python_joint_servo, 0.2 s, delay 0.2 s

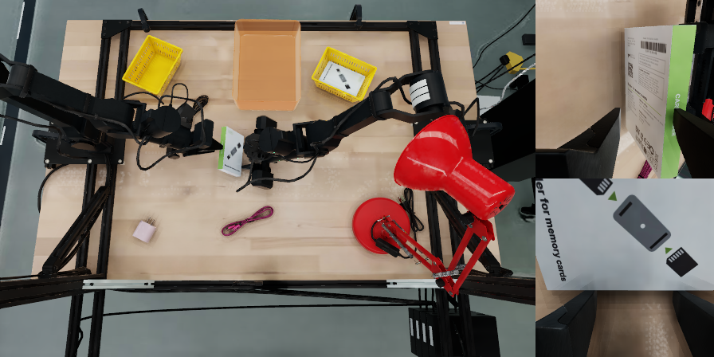R joints 7 126 66 18 8 6, -33 70 11, 6 75 -66, 100 -7 1, 50. L joints -5 70 17 13 -2 -92, -30 147 74, -5 -76 -64, -5 -64 77, 35. Camera -312 15 953, 22 -1 -97, 0 -100 1
right.servo_j([0.118, 2.205, 1.159, 0.308, 0.143, 0.111])
right.gripper.move(0.050)
left.servo_j([-0.094, 1.227, 0.304, 0.226, -0.040, -1.597])
left.gripper.move(0.035)

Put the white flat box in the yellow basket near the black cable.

right.servo_j([0.117, 2.219, 1.152, 0.357, 0.144, 0.109])
left.servo_j([-0.090, 1.270, 0.374, 0.199, -0.043, -1.590])
left.gripper.move(0.036)
